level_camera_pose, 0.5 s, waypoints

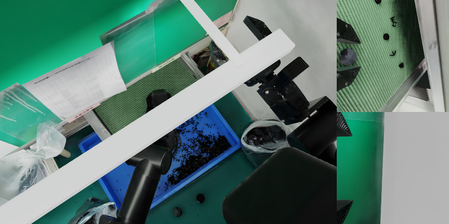R 136 604 412, -60 -14 79, 80 -5 60, 103. L -38 1018 387, -12 62 78, 99 0 16, 42. Camera 1214, 0 95 30, 100 0 0
R534651353440486579580495560103 L491755347488562578599500516042

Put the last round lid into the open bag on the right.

R534651353440487579580495560103 L491755347488562578599500516025
